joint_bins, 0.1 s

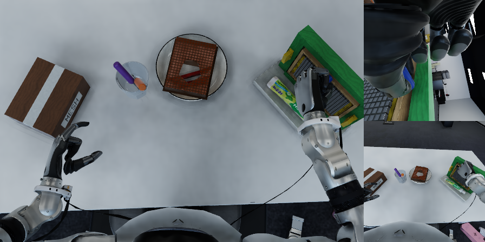R joints -13 -77 25 -13 -92 -1 17, 362 -296 175, 54 -68 -49, -79 -61 -2, 16, tips 7 -78 134, 6 -107 134, 13 -74 87, 27 -78 83, 40 -81 75. L joints 22 91 -46 -19 -32 -38 44, 224 196 125, 45 -85 -26, 89 44 11, 58, tips -9 60 136, -10 133 133, 5 79 82, 19 82 79, 34 82 75. Camera 61 -6 947, 25 1 -97, 4 -100 0

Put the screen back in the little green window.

126 129 129 132 130 126 126 0 128 128 128 128 128 128 128 128 128 128 128 128 128 128 128 128 128 128 128 128 128 128 179 128 128 128 128 128 128 128 128 128 128 128 128 128 128 128
